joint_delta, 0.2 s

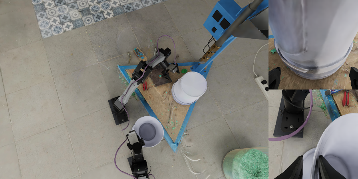R joints 79 38 27 -28 -2 -14, 43 19 160, 12 78 -62, 98 -1 18, 19. L joints 28 144 119 -72 69 97, 483 310 106, 40 -84 -36, -90 -43 2, 88. Camera 42 10 1262, 10 26 -96, 94 -35 0

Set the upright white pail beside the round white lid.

R491490483523482533539 L500500500500500500501
